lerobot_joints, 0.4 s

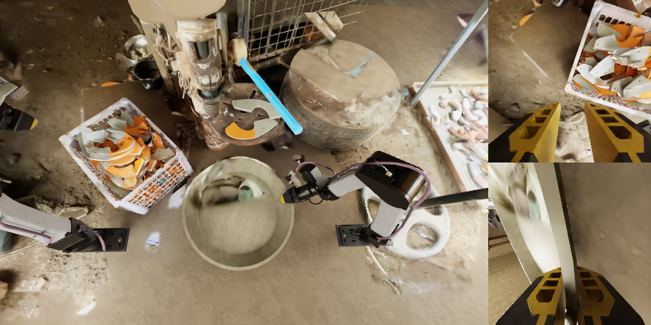R joints 42 120 32 24 -40 37, 152 -215 68, -19 70 -69, 17 -67 -72, 8. L joints 30 107 113 -85 17 54, 354 647 374, 32 -17 -93, -44 -90 1, 33. Camera 8 13 927, 35 -6 -93, -2 -100 6
{"right_j1.pos": 42.3, "right_j2.pos": 120.4, "right_j3.pos": 31.6, "right_j4.pos": 24.2, "right_j5.pos": -40.3, "right_j6.pos": 37.5, "right_grip.pos": 9, "left_j1.pos": 30.1, "left_j2.pos": 107.0, "left_j3.pos": 113.0, "left_j4.pos": -84.5, "left_j5.pos": 17.5, "left_j6.pos": 53.9, "left_grip.pos": 35}

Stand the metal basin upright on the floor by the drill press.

{"right_j1.pos": 42.8, "right_j2.pos": 131.0, "right_j3.pos": 31.0, "right_j4.pos": 27.9, "right_j5.pos": -32.1, "right_j6.pos": 37.6, "right_grip.pos": 0, "left_j1.pos": 30.1, "left_j2.pos": 107.0, "left_j3.pos": 113.0, "left_j4.pos": -84.5, "left_j5.pos": 17.5, "left_j6.pos": 53.9, "left_grip.pos": 36}
